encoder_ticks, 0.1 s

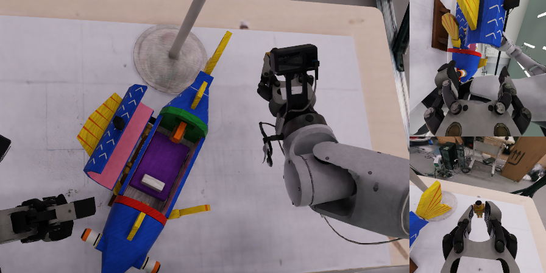R joints -48 -55 2 -79 -20 48 -24, 493 -162 128, 95 6 -32, 12 -97 18, 26. L joints 92 -37 -54 -84 -30 -39 -48, 232 178 174, 20 -95 -24, 1 -24 97, 89. Camera 147 199 852, 26 -28 -92, -8 -96 27
1497,1427,2065,1146,1819,2593,1777,26,3100,1631,1437,1093,1704,1607,1506,89

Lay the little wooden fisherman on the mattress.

1586,1492,1966,1038,1742,2613,1889,0,3100,1631,1437,1093,1704,1607,1506,90
